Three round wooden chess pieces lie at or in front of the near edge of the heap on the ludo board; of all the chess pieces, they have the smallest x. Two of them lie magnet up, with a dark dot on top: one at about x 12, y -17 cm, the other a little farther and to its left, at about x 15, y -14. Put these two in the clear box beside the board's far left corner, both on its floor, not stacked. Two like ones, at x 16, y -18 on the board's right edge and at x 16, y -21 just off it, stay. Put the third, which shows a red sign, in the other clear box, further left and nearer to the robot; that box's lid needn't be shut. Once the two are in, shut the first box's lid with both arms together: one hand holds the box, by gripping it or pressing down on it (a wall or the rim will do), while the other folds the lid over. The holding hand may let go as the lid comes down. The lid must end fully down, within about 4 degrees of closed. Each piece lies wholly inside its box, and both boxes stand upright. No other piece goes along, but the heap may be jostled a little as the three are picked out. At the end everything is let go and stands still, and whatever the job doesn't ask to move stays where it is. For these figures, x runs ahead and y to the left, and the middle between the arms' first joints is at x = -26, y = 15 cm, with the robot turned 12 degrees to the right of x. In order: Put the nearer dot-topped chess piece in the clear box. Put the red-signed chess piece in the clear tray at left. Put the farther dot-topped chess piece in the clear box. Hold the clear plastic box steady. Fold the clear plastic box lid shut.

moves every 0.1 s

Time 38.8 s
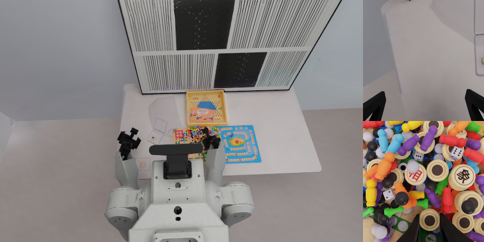C563 R539852388478587543588499547022e532815258 L412813384497563578586541470089e442815244

R500485499500500500492
R499470500
R499459501
R487462504501490499490
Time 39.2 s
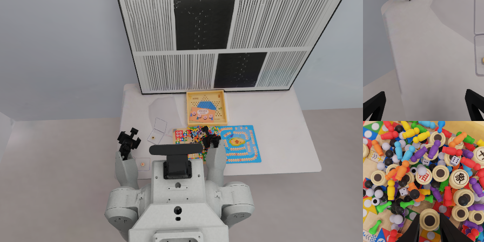C563 R537842387476588542587501549022e535816259 L412813384497563578586541470089e442815244

R472469508501482499490
R457483509501474499490e520504521
R457493510502472498490e513503524
R448499510501470500490
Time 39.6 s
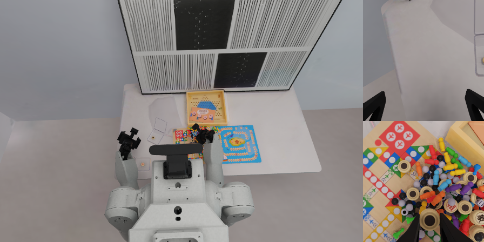C563 R519836389463587532565500576022e541817267 L412813384497563578586541470089e442815244

R441499508500468501490
R452499512501470498490
R454499513501470498490
R449498511500469499490e524496550
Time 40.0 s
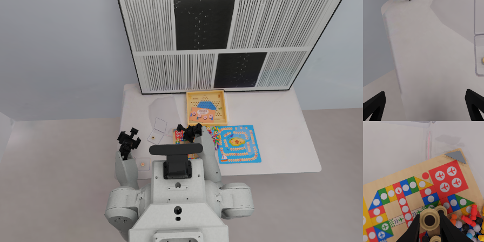C563 R496836390452587513526500596022e545817281 L412813384497563578586541470089e442815244

R448497512501470499490e524493554
R448499514501480498490
R445499518501491498490
R436497514501497500490e479491532
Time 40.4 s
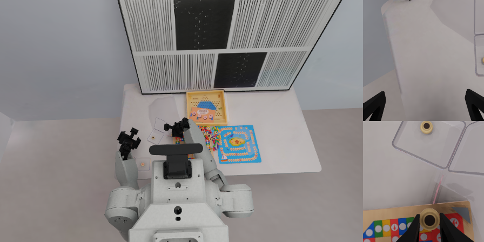C563 R474837394453588502503499600022e545814297 L412813384497563578586541470089e442815244

R429495507e478491529
R445499509
R461502516
R468509508
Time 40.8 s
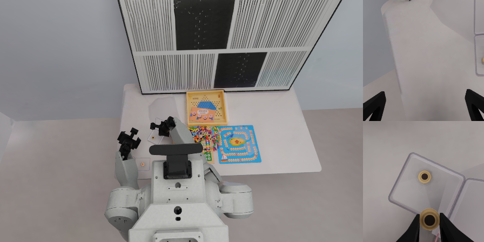C563 R455837396452588502502499600022e536811304 L412813384497563578586541470089e442815244

R474516501e493496508
R488518499e504499506
R502517501
R509509506
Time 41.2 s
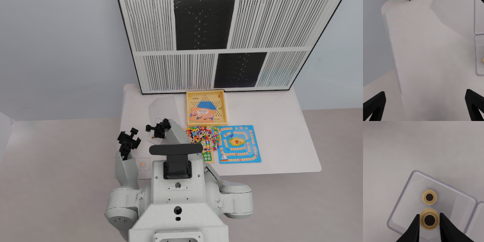C563 R447843395451587501502500600022e534810305 L412813384497563578586541470089e442815244

R505503503
R502500501
R502500501
R502500501
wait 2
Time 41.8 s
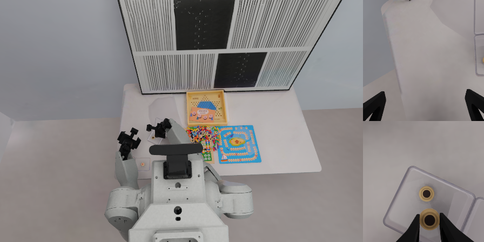C563 R448844395452587501502500600022e534810305 L412813384497563578586541470089e442815244

hold
hold
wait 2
R500506501500503500490
R500513502500507500490
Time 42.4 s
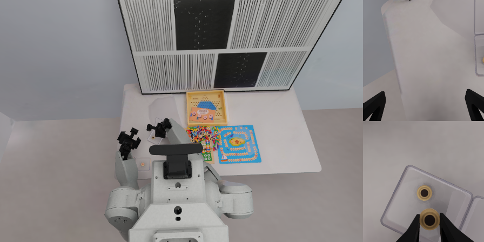C563 R449844397452588504504498600022e534811305 L412813384497563578586541470089e442815244

R499517500500507501490
R498521495498505501490
R497517495e500501496
R497511498e503500501
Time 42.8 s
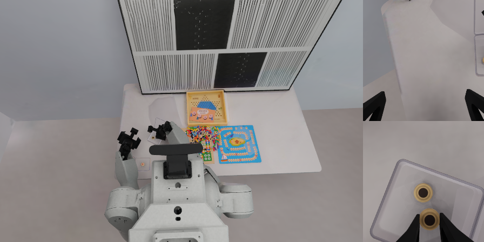C563 R449852396451587505510500599022e533811302 L412813384497563578586541470089e442815244

R499506500
R502505501
R500502501
hold
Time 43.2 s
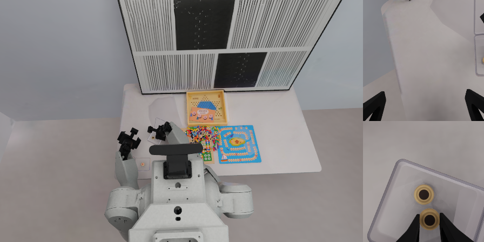C563 R449853396452587505510500599022e533811302 L412813384497563578586541470089e442815244

hold
hold
hold
R500500500500500500514 L500500500500500500460
R500500500500500500511 L500500500500500500460
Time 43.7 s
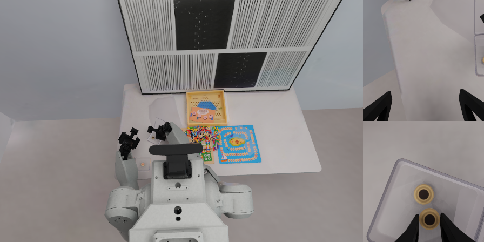C563 R449853396452587505511500599028e533811302 L412813384497563578586541470065e442815244

R500500500500500500508 L500500500500500500460
L500500500500500500460
L500500500500500500462
L500500500500500500478
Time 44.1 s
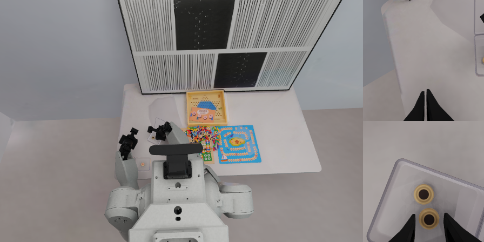C563 R449853396452587505511500599032e533811302 L412813384497563578586541470001e442815244

hold
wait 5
R500492500
R500485500
R502473501 L506506499498501497500
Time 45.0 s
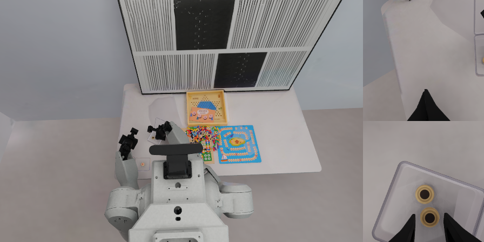C563 R448850396451587504511501599032e534811303 L412813384498563577586541469000e442815244

R504463504 L512512499496502494500
R515456513500502508500 L521523498492504490500
R525453522498505516500 L527530497490505487500
R534459527496507519500 L534537497487507483500
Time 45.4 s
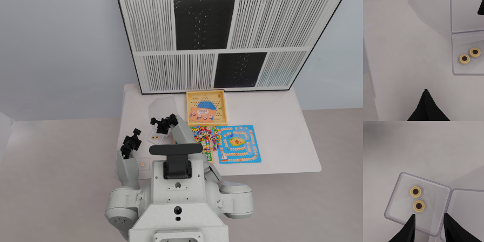C563 R454831403439579505515505599032e536811306 L421823383513570570589523460000e442815245

R535467525496506517500 L536542497486507481500
R526480523496504517500 L531541504489505486500e511503515
R521488525496504516500e507497511 L524538509493503491500
R516498524496504513500e508496513 L518531512497502495500
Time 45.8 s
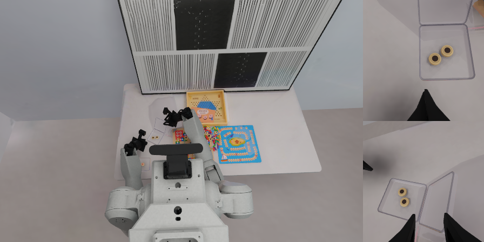C563 R464823413422563505519517597032e538810309 L432839385530575559588501453000e445816250

R513502522498502509500 L514526513
R512504518499502506500 L507518511
R507504513499502504500 L506512509
R501502505e506499504 L503505505
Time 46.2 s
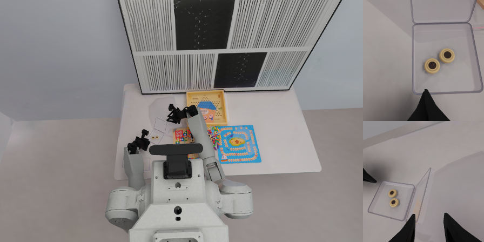C563 R469824420418557506521520596032e539809312 L435845388531575558588500453000e448816253

R496500500e505499502 L501501503
R498500498
R503501500
R503502500
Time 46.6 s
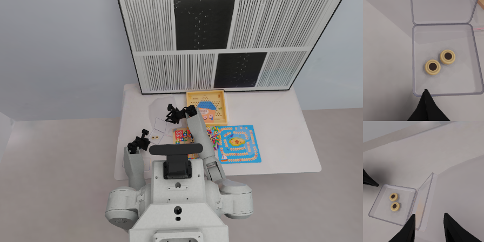C563 R467824420417556506520520596032e540808313 L435845389531575558588500453000e448816253

R502502500
hold
hold
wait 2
R499504498 L502503503
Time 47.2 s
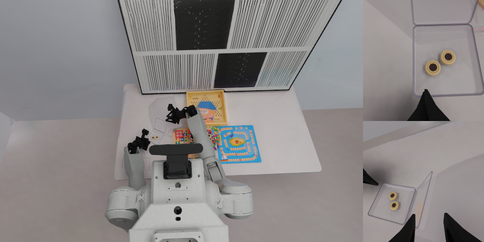C563 R468824420418556506520520596032e540808313 L435846389531575559588500453000e448816254

R497507497 L504506505500501500500
R496511495 L504508505
R494512493e506503495 L502508504500501500500e492501503
R494513492e508503494 L500508502e490501500
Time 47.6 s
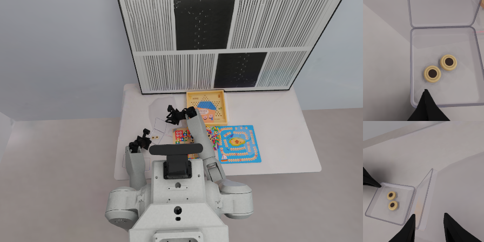C563 R466827418417556506521520596032e540809311 L437848391533574559588499452000e448816255

R495513492 L500509499
R499511496 L495509499
R497509496 L496509499
R497504497 L497506499
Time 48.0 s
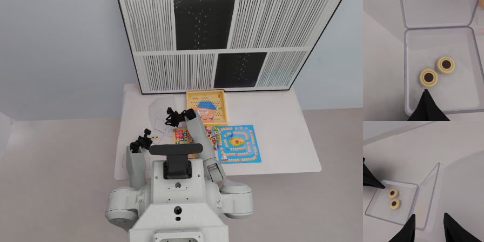C563 R466831417418556506520520596032e542810310 L438850392534573559587500451000e447817255

R497502498e504501499 L497505498e494500499
R498500499e504500500 L497503498
L496504498
L496503498
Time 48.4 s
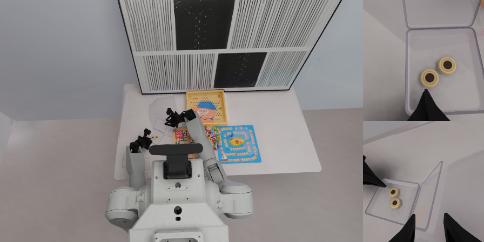C563 R465831416418556506520520596032e542810309 L438850392533573559587500451000e446817255

L496503497
L497503498
L498503498
L499503498
L499502498
L499502498
L499502499
L500502499
L500502499
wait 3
R496497496503501499495
R493493492505500498495
R490491485508500497500
R489493481508500497500
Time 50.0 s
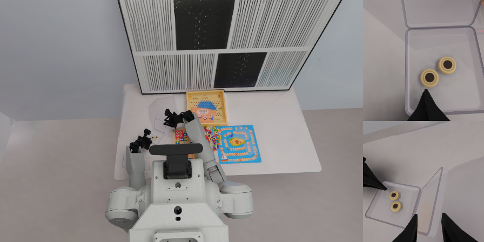C563 R463828414419558511521511597027e543811306 L437850392533574559587500451000e446817255

R491496479509500497500e510508477
R491499478510500496500e512508477 Le493500499
R492502476511500495500 Le492500499
R491501475512501495500 L498501499
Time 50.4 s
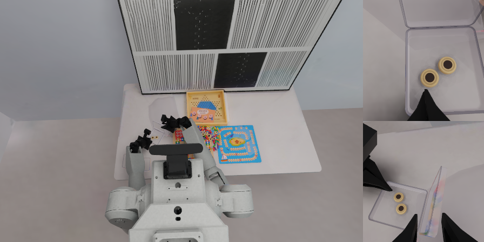C563 R460827406422559521523495597027e546814297 L437850392533574559587500451000e444817254

R488504473512500496500
R487507472512500496500
R489511474511500496500
R490514475511500496500
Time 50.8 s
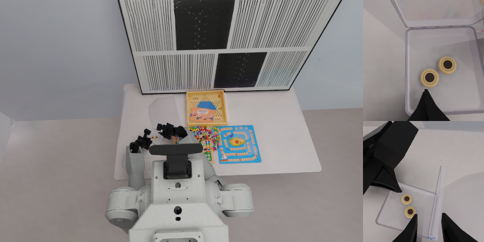C563 R455829397426558532523477595027e548816286 L437850392533574559587500451000e444817254

R491515478511500496500
R492516479510500496500e510502478
R493517481509499496500e510501482
R495517484509499496500
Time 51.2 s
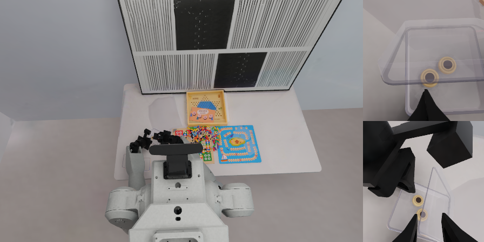C563 R451834390428556541521462590027e551817278 L437850392533574559587500451000e444817254

R497515489508500496500
R497514490507500497500
R503509490504499499500
R511505491
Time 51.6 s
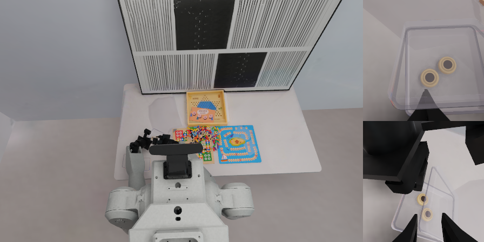C563 R451838386429554545520454586027e553817274 L437850392533574559587500451000e444817254

R519504489 L500496501
R523501488 L501490502
R520500485 L501485503
R517501484 L502481504
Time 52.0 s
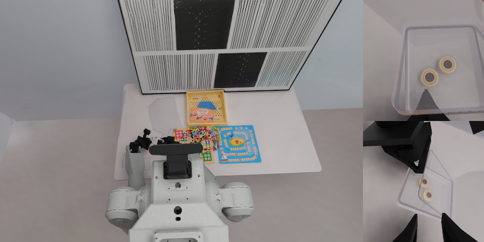C563 R459838383430555546520453586027e559817269 L436850391532576557588499452000e443817254

R509501489 L501481504
R503501495 L502482504503502499500
L499487498
L495490493
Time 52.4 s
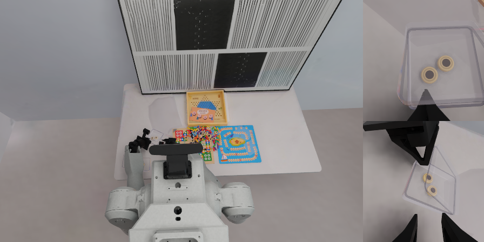C563 R460838381430555545520453586027e561817267 L436847389532576557587499451000e442816253

L494491488
L492492487
L494486490
L497480493
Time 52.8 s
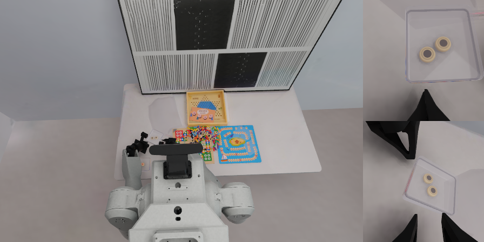C563 R460838381430555545519453586027e561817267 L433848384532576556588499452000e441816248

L500481499
L501486503e504500502
L502490505e506501504
L503490506
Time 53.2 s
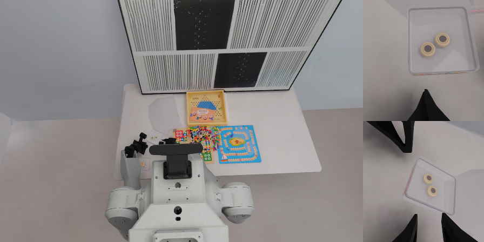C563 R460838381430555545519453586027e561817267 L431845381532576556587500451000e440815246

L505490507
L505490506
L503492505
L502496502
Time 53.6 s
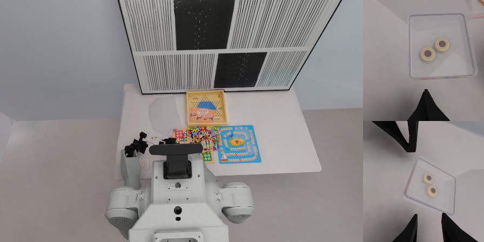C563 R460838381430555545519453586027e561817267 L432844383532575557587500451000e441815247

L501497501
L501498501
hold
hold
hold
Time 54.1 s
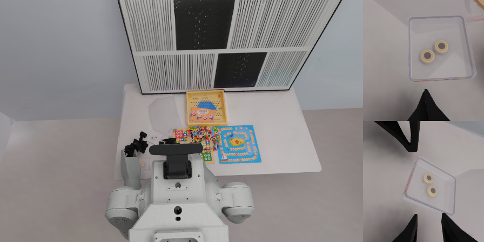C563 R460838381430555545519453586027e561817267 L432843383533575558587500451000e441816247

R504493498500500500522 L500492500500500500540
R508486496500500500522 L500483500500500500540
R512479494500501500514 L499474500500499501537
R514479493 L498471501500499501516
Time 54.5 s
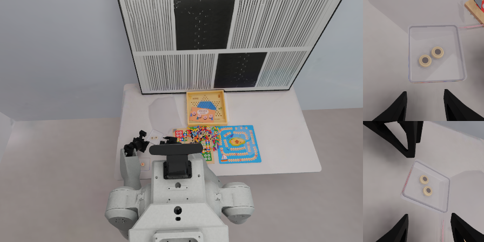C563 R463832380429554545520453586049e563816266 L433836383533575558587499451043e441816248

R511484493 L497476501
R508489495 L498483501e506501507
R505495497 L498493500e509501505
R503499498 L501497501
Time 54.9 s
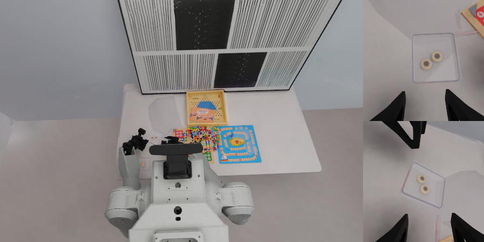C563 R465827378429554545520453586049e565816265 L433830383533575558587500451044e440816250

R502502499
hold
L498501500
L498502500
hold
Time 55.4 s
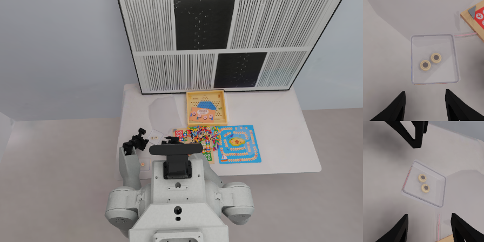C563 R466828378430555545520454586049e565816265 L433830383533575558587500451044e441816250

hold
hold
hold
hold
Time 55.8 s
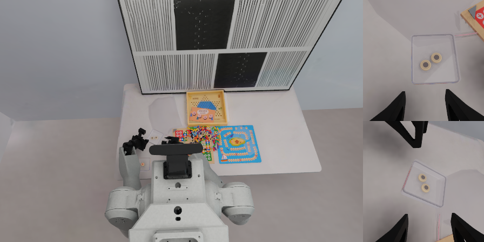C563 R466828378430555545520454586049e565816265 L433830383533575558587500451044e441816250

hold
hold
hold
hold
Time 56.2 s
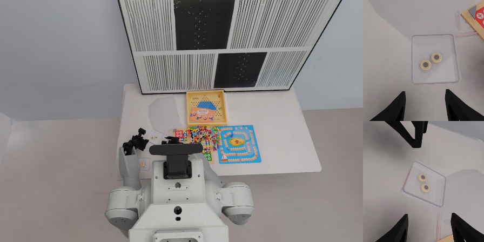C563 R466828378430555545520454586049e565816265 L433830383533575558587500451044e441816250

hold
hold
hold
hold
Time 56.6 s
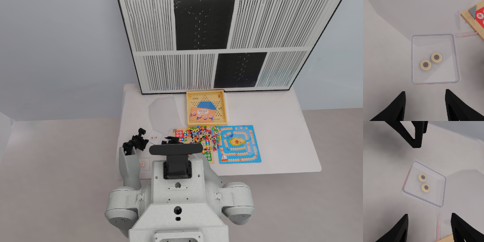C563 R466828378430555545520454586049e565816265 L433830383533575558587500451044e441816250

done
